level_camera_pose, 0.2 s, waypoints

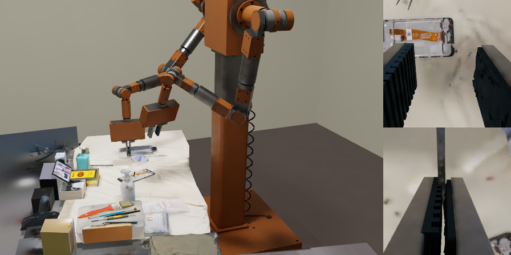R -297 821 1900, 0 100 0, 97 0 24, 1. L -165 676 1776, -26 91 33, 79 0 62, 30. Base. Camera 887, 0 34 94, 100 0 0
R426705725500600500597500524001 L459669694474591533579500562030 B500500500

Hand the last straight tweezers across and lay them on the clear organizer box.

R433694717500600500592500539000
